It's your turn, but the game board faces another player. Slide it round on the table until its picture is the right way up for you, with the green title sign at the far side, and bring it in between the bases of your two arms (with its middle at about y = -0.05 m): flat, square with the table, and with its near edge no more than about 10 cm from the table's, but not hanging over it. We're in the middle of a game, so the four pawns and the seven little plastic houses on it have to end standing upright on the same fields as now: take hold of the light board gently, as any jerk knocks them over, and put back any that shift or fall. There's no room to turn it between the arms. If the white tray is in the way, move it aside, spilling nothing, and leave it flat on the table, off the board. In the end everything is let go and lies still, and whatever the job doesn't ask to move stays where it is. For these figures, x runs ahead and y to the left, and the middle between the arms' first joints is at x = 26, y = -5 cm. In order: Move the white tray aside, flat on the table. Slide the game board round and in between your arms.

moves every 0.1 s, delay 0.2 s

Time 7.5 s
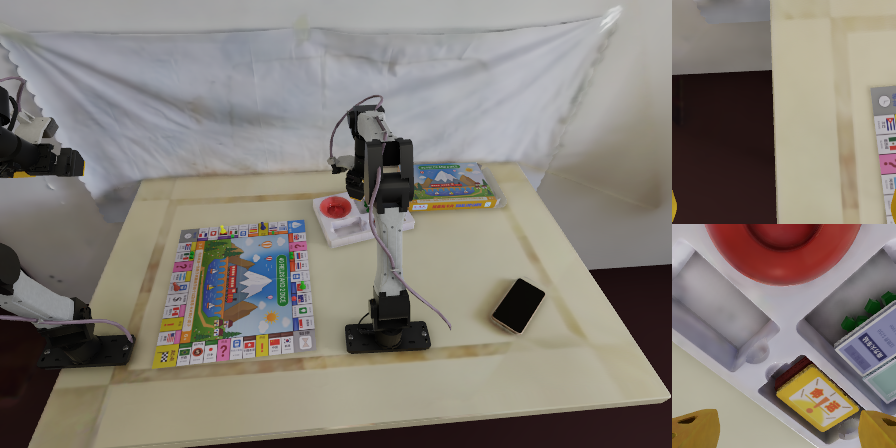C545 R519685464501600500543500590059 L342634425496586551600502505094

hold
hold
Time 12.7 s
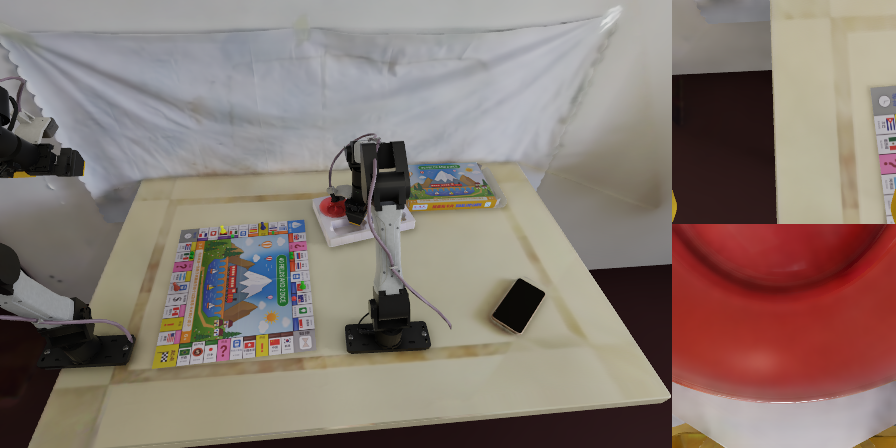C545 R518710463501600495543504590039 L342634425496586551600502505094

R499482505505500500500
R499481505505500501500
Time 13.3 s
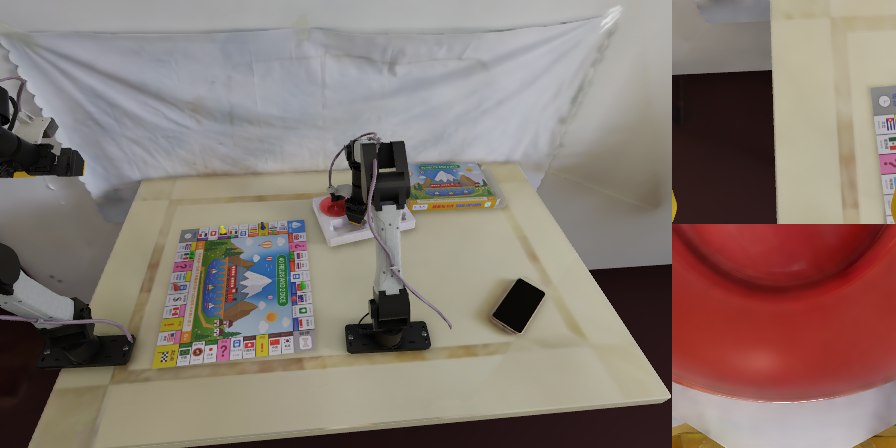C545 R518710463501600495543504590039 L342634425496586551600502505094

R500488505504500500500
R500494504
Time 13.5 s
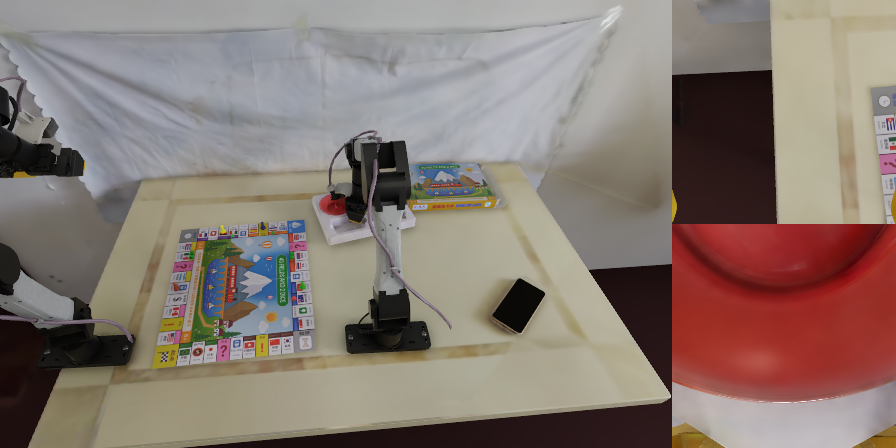C545 R518708463501600496543503590039 L342634425496586551600502505094

R500498503
R500500502
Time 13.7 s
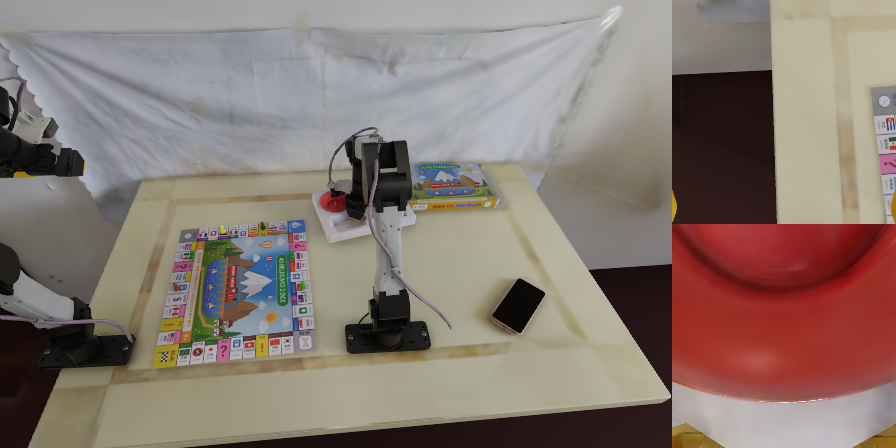C545 R518706463501600498544501590039 L342634425496586551600502505094

R500500502
R500500502
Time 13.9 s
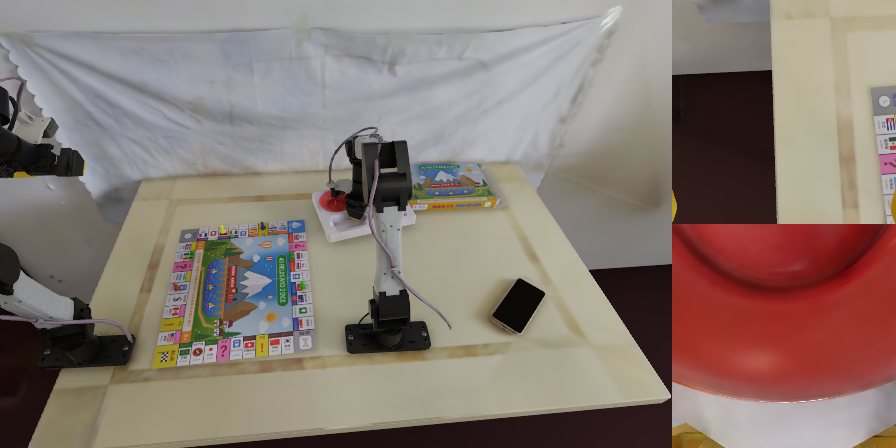C545 R518705463501600499543501590039 L342634425496586551600502505094

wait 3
R500500495
R500500489
R501500474
R503502459
R503503459
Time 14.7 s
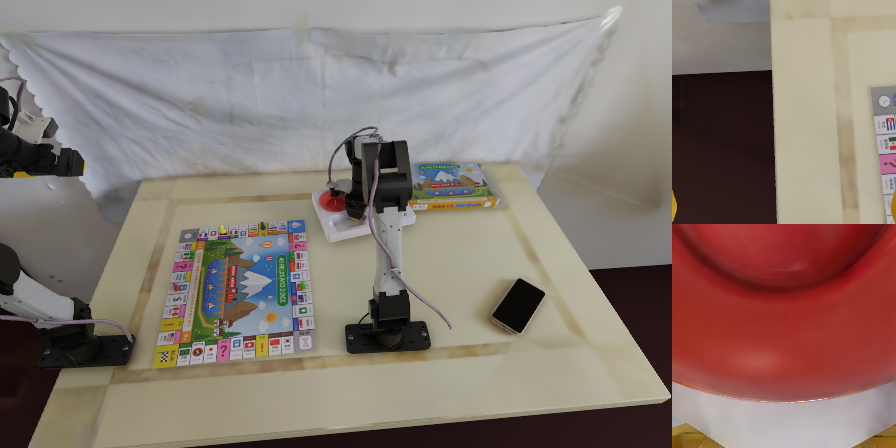C545 R518705462501600500543500590039 L342634425496586551600502505094

R503504458
R502506457
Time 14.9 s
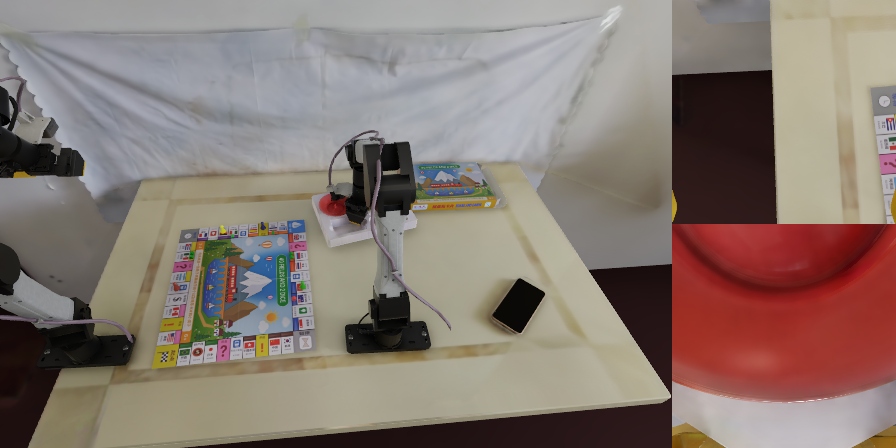C545 R518704456501600500543500590039 L342634425496586551600502505094

R503507451
R506507452
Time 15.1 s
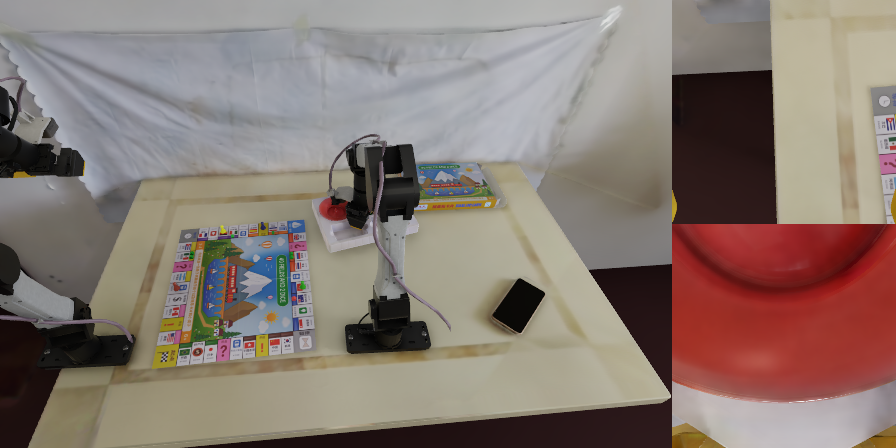C545 R518703451501600501543499590039 L342634425496586551600502505094

R510507452498502500500
R512508453497502500500
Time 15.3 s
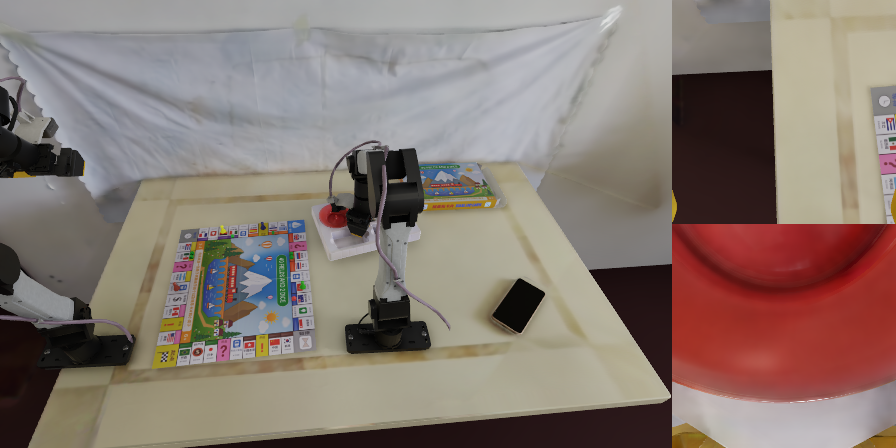C545 R519703443501600501543499590039 L342634425496586551600502505094

R523508460497504500500
R532509467497506500500
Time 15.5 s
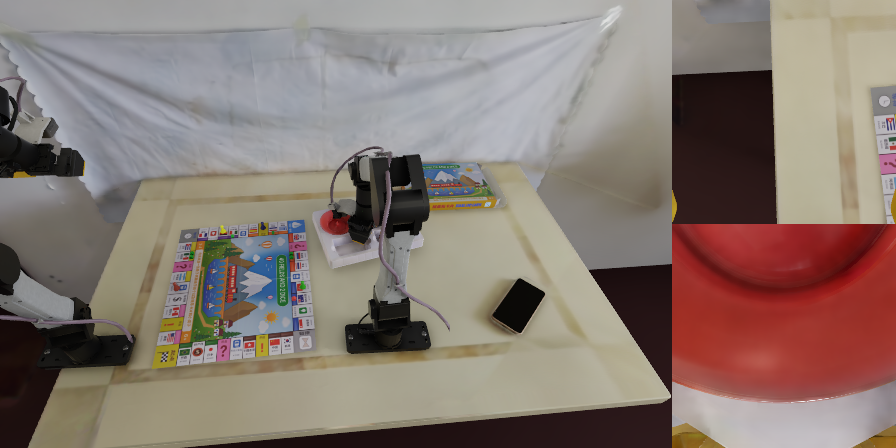C545 R520703436500600501543499590039 L342634425496586551600502505094

R536509473497506500500
R539510480497505500500
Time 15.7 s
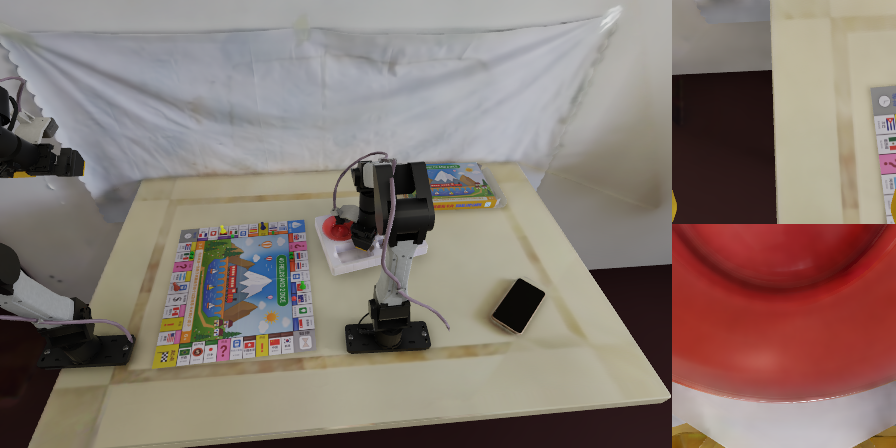C545 R523702431501600501546499589039 L342634425496586551600502505094

R541510487497505500500
R543510490497505500500
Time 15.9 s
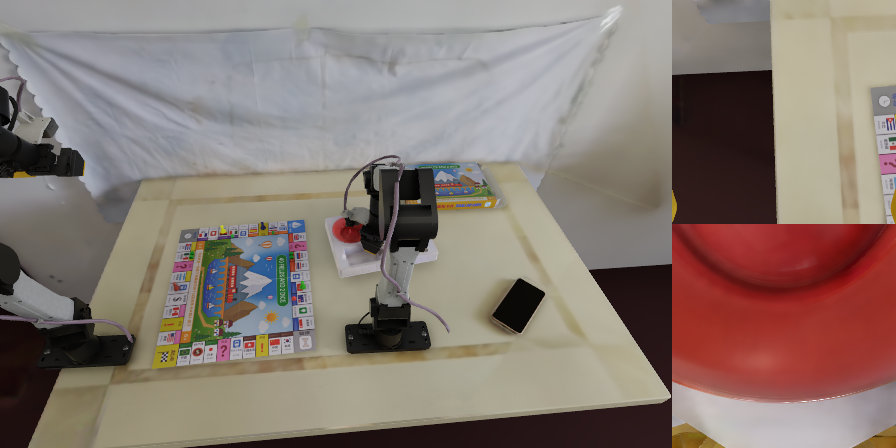C545 R529702428501600501551499586039 L342634425496586551600502505094

R543511491497505500500
R543512493497504500500
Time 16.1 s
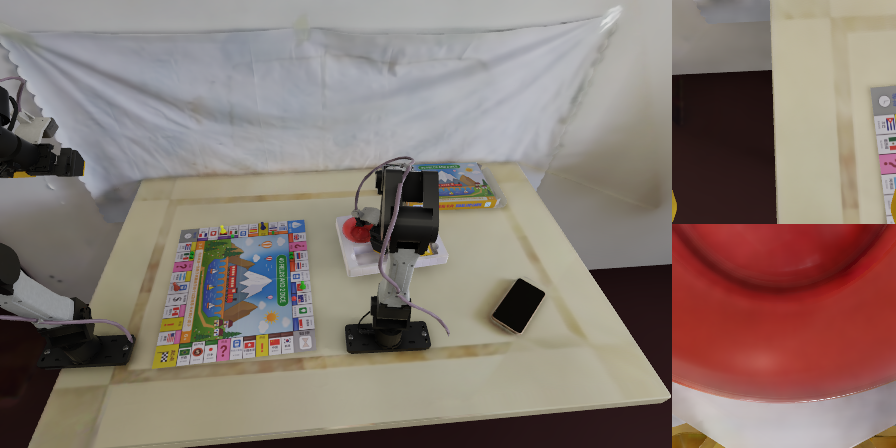C545 R536702427501600502555498583039 L342634425496586551600502505094

R542512495496504501500
R528512497496501501500
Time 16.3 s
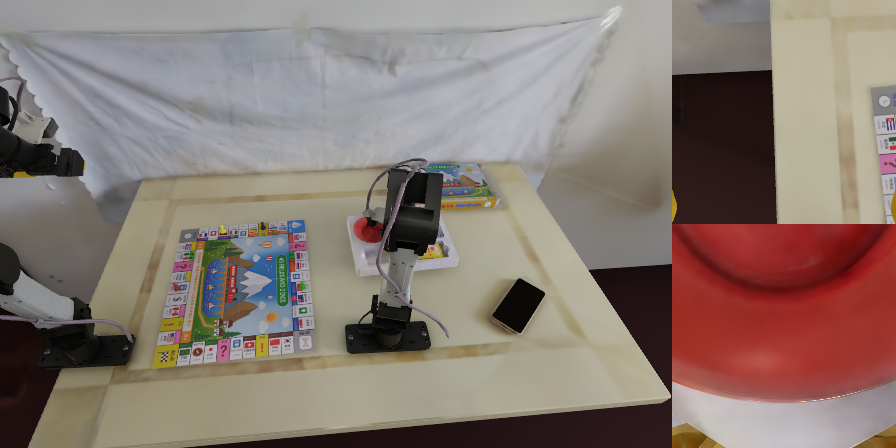C545 R543702427501600502559498580039 L342634425496586551600502505094

R523514500497500501500
R521516500497501501500
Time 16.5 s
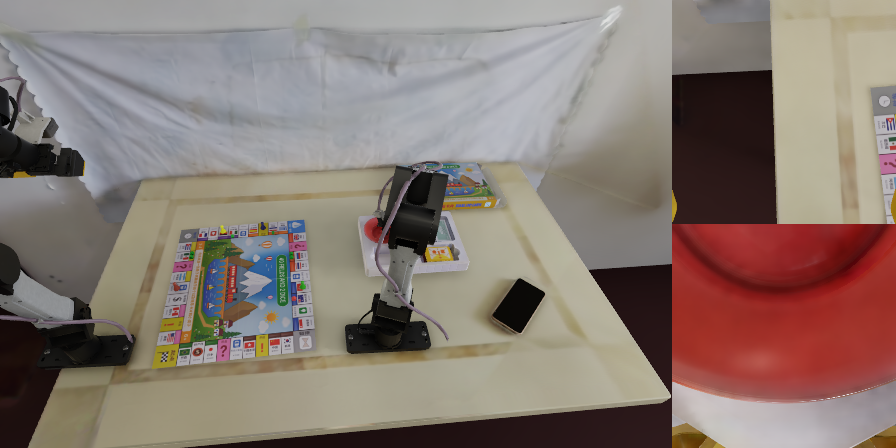C545 R550703426501600501563498578039 L342634425496586551600502505094

R523517500497502501500
R521517499497502501500
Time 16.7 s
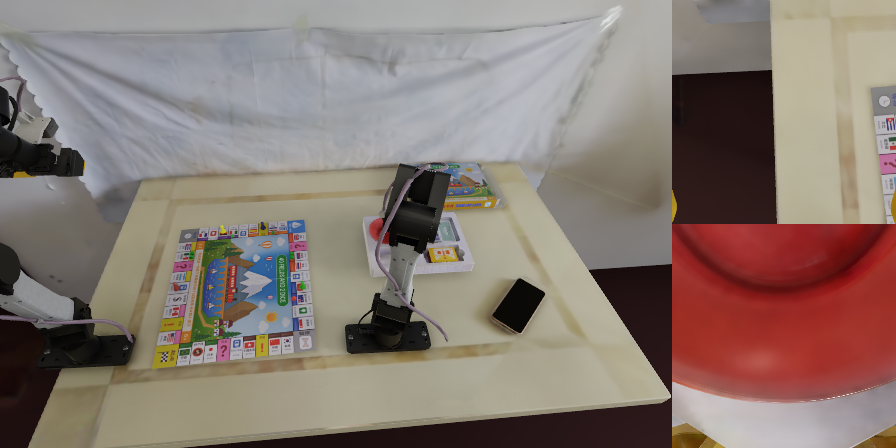C545 R553704426501600501563499578039 L342634425496586551600502505094

R514513499
R509515499
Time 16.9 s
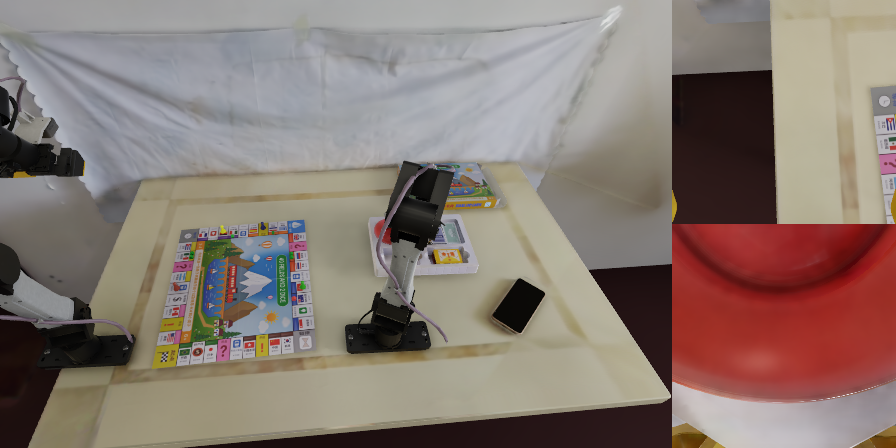C545 R556705426501600500565499576039 L342634425496586551600502505094

R506517499
R506519498497500502500
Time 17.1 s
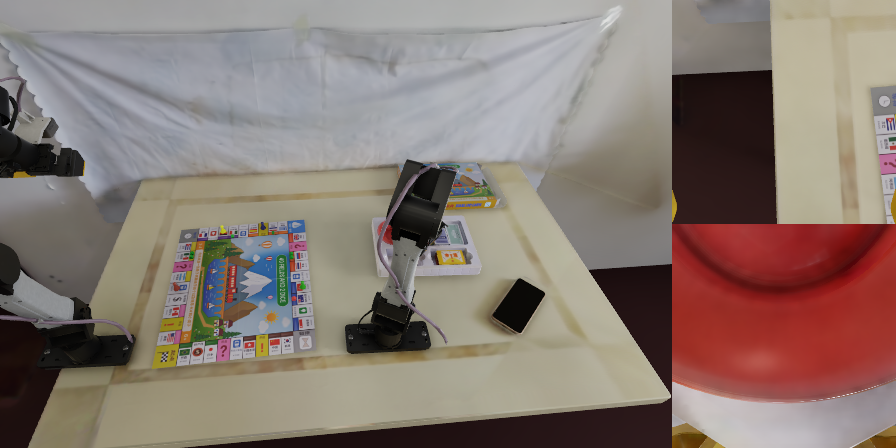C545 R558706426501600501566499576039 L342634425496586551600502505094

R505520495496500502500
R505520494496500502500
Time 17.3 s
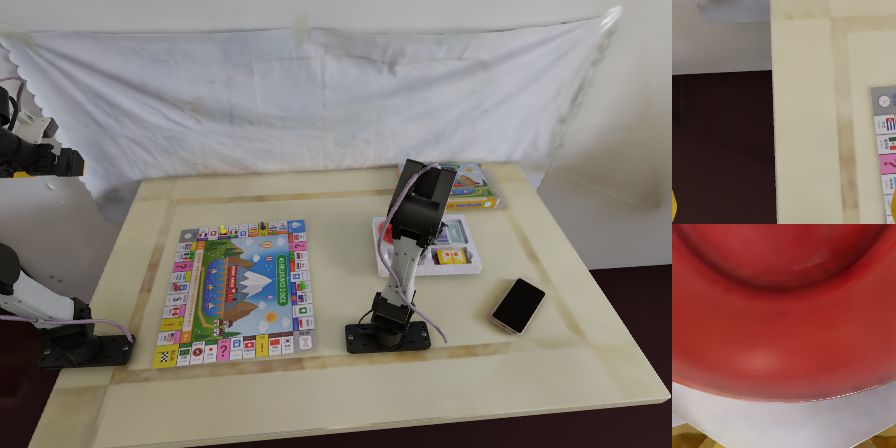C545 R559707428502600502565498576039 L342634425496586551600502505094

R503520493496500502500
R501521491496500502500
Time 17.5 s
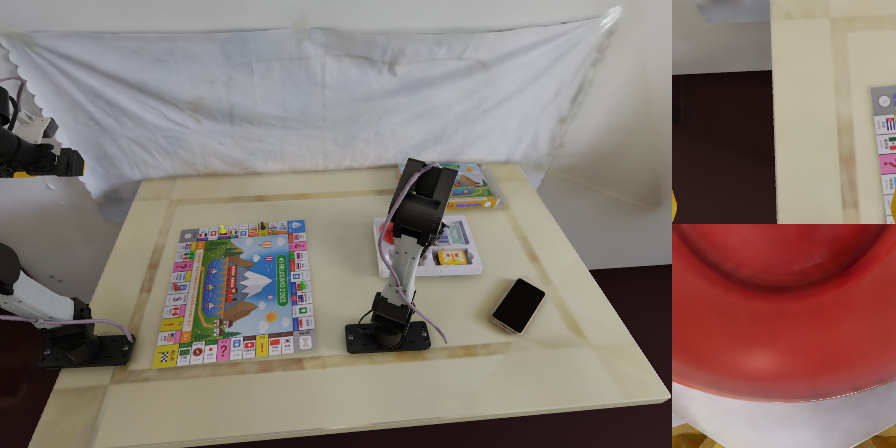C545 R560708428502600502566497575039 L342634425496586551600502505094

R500519490495499502500
R498519487494499503500
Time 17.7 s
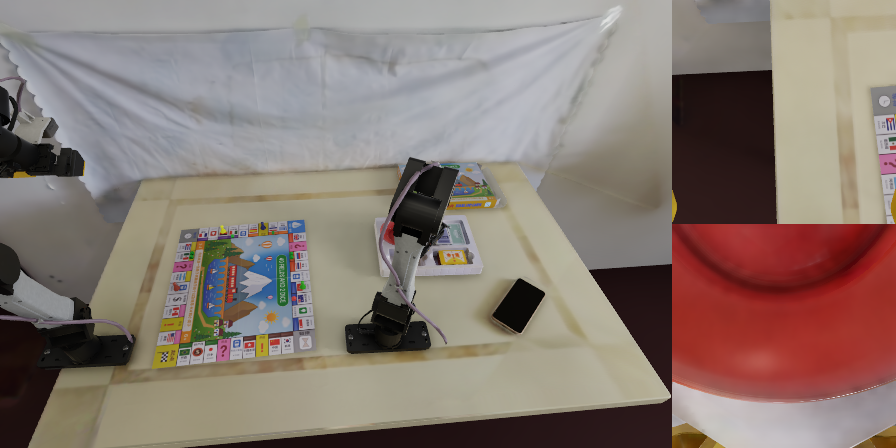C545 R560708429502600503566496575039 L342634425496586551600502505094

R497519486494499503500
R498518486494500503500
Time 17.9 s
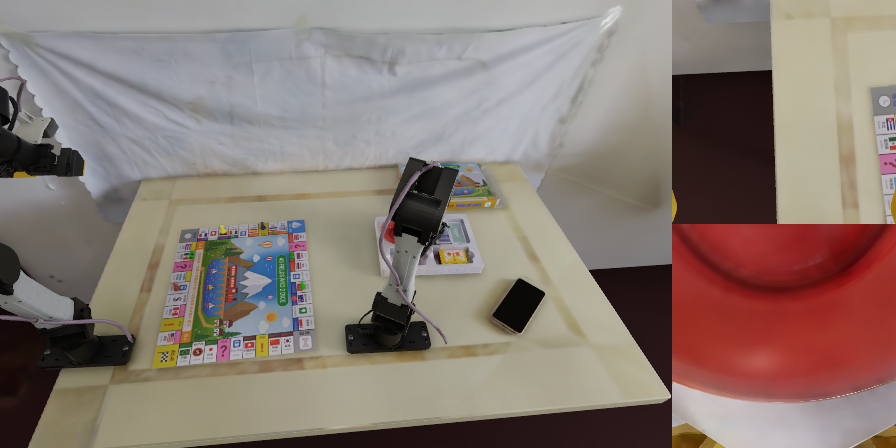C545 R561709430503600504566495575039 L342634425496586551600502505094

R498518486494500503500
R497518486494500503500
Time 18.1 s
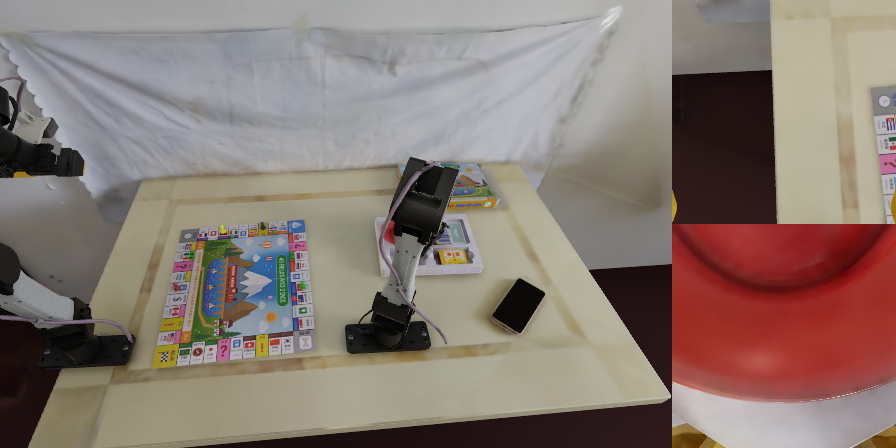C545 R561709430503600504565495576039 L342634425496586551600502505094

R497515488495500503500
R498508493497500502500
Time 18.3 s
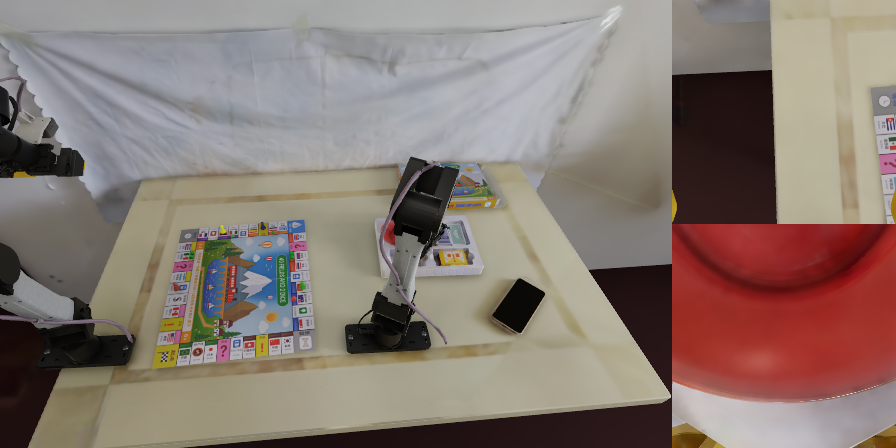C545 R561710429502600502566497575039 L342634425496586551600502505094

R500503498
hold
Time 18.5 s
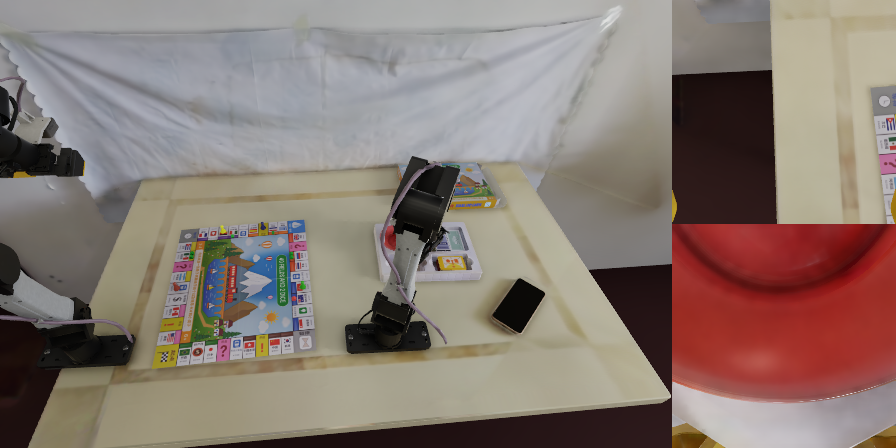C545 R560713426501600499566500576039 L342634425496586551600502505094

hold
R500501499500500500520
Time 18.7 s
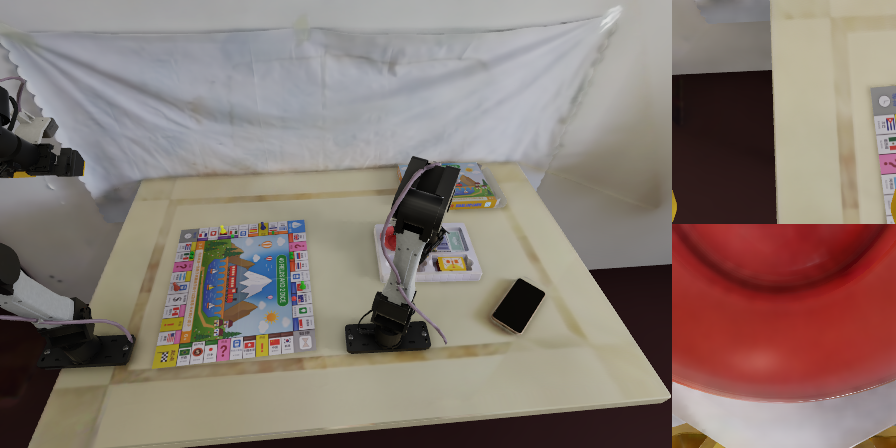C545 R560713426500600499566501576039 L342634425496586551600502505094

R500501499500500500520
R499501499499500500512
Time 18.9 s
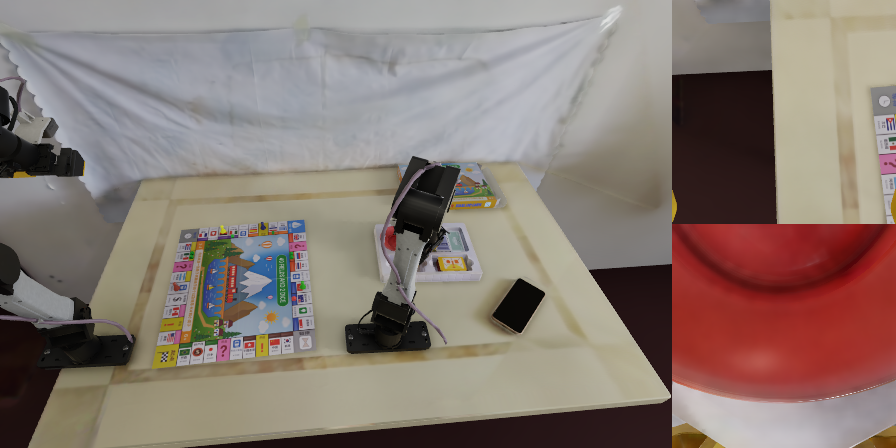C545 R560713426500600499566500576042 L342634425496586551600502505094

R498501498
R498501499
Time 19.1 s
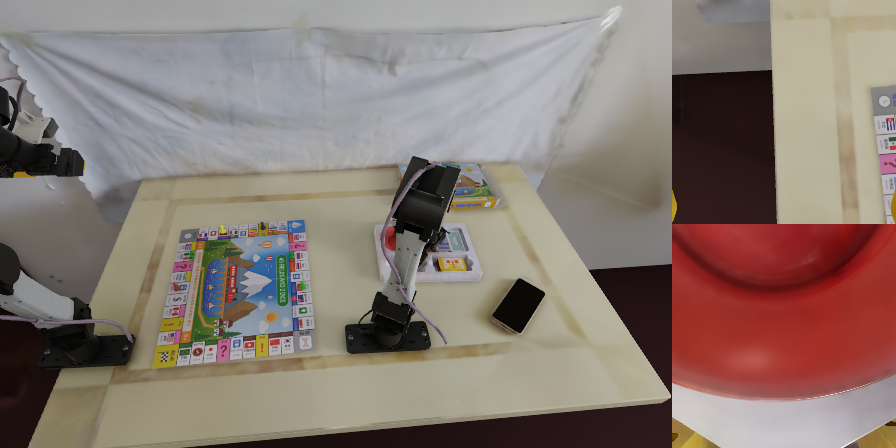C545 R561713427501600499565500576057 L342634425496586551600502505094

hold
R500498502
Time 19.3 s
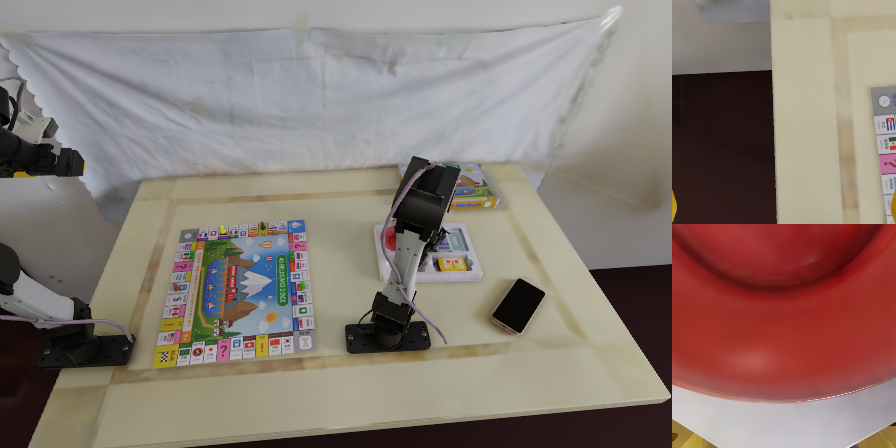C545 R561713426501600499565500576057 L342634425496586551600502505094

R502497505
R503492506
R503486507
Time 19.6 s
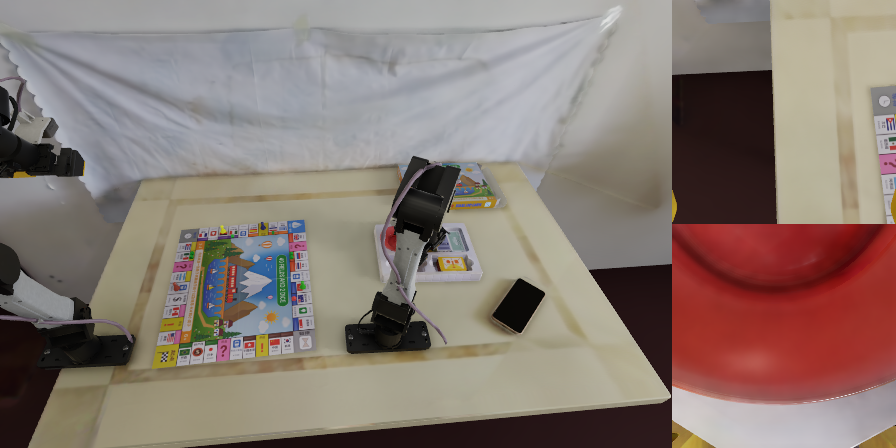C545 R561713426500600499565501576057 L342634425496586551600502505094

R504481508
R506476511503500498500
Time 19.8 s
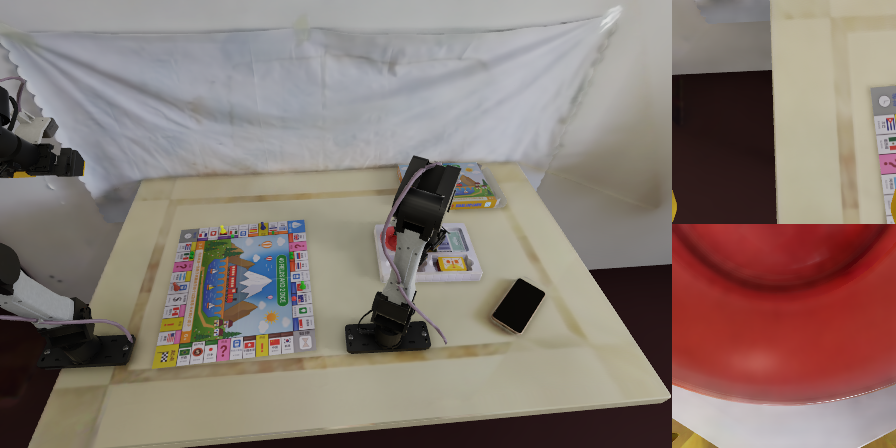C545 R560713426500600497565503576057 L342634425496586551600502505094

R506470512504500498500
R506464513505500498500
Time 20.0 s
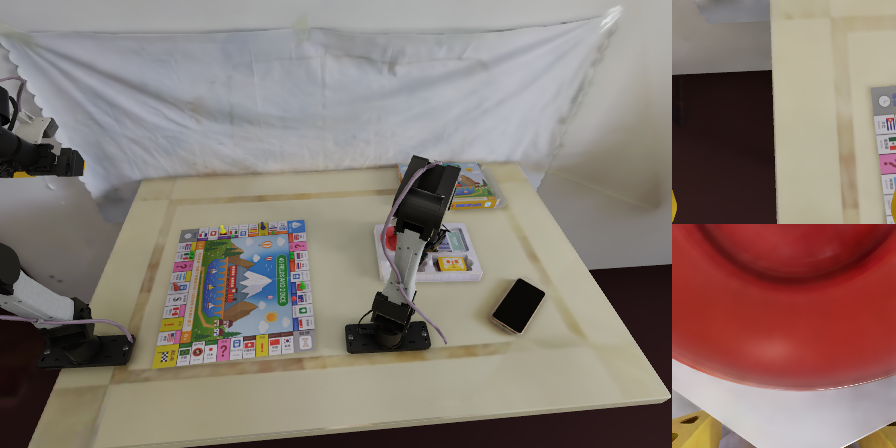C545 R560712425499600495565505576057 L342634425496586551600502505094

R503459513506501497500
R500455513508501496500
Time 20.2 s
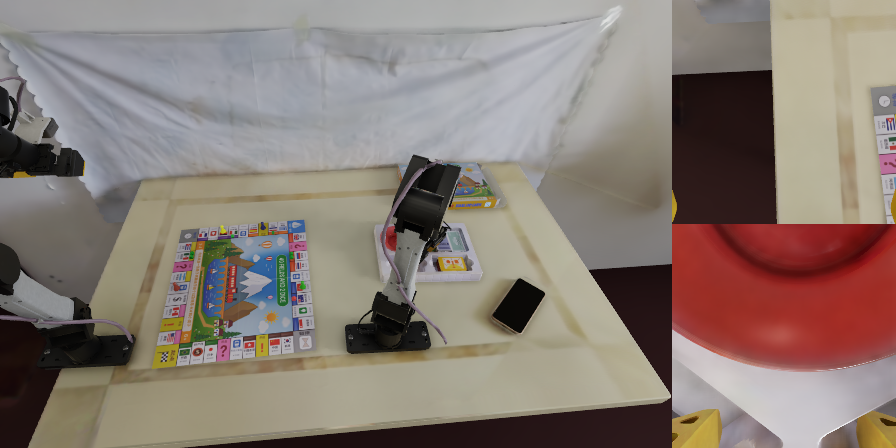C545 R560709425498600493565507575057 L342634425496586551600502505094

R487461510508505496500
R474468508507508496500
